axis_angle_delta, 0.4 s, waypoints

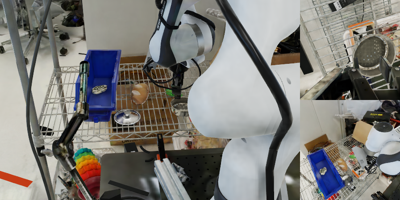R 560 73 101, 19 -4 -98, 96 -20 19, 36. Camera -456 200 713, 85 -3 -53, -3 -100 0

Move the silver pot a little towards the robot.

position: -2.5 -1.6 -1.6; rotation: 0.00 0.00 1.00 1.7; gripper: 3.6
